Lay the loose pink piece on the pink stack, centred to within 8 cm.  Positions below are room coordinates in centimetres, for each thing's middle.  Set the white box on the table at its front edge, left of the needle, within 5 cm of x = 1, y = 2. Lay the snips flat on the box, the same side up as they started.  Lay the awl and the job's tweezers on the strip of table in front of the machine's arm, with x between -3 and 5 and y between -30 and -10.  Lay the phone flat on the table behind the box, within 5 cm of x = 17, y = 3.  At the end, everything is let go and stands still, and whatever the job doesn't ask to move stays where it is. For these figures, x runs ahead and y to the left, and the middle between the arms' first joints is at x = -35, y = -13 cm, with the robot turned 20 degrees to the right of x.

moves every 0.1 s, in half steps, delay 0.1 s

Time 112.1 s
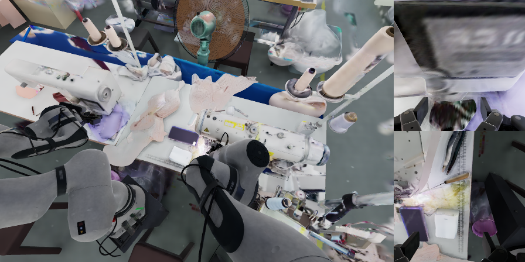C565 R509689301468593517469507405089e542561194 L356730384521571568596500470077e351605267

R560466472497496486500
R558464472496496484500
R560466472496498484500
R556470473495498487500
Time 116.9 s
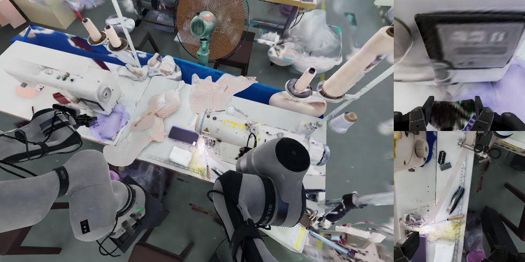C565 R536674290489599512478510403089e543559173 L354724377521571568596500470062e356597262

L500500504
L500500504
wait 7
L510474479496516502490
L522446459492530502490
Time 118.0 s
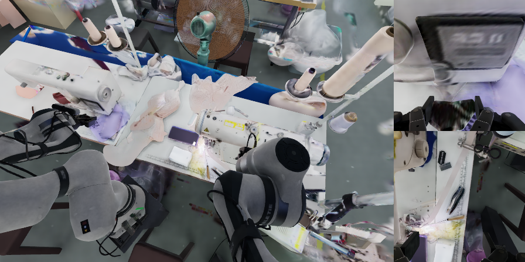C565 R536674290489599512478510403089e543559173 L355723377522571567595500468062e359593263

L534430449487536500490
L541438457488536504490
L545456465491534505490
L547460465492534506490
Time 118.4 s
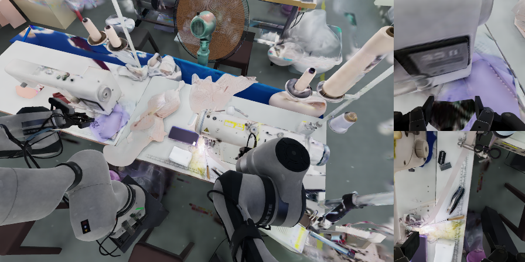C565 R536674290489599512478510403089e543559173 L361711369536576554583500445062e380573270

L558464472489534510490
L561468478489534510490
L563474479491534509490
L558476481493532508490
